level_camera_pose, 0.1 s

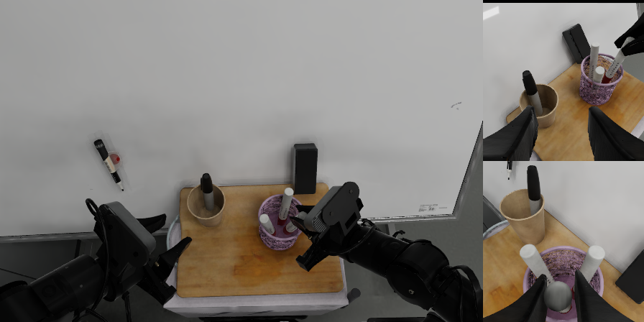R 90 641 194, -58 61 53, 68 2 73, 17. L -116 562 144, 55 55 63, 73 6 -68, 41. Camera 813, -2 90 43, 100 2 0
R523660299442561553568502573017 L471640286555555563573506432041

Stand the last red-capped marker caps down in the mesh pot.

R522667299441559554568500574001 L471641286555555563573506431042
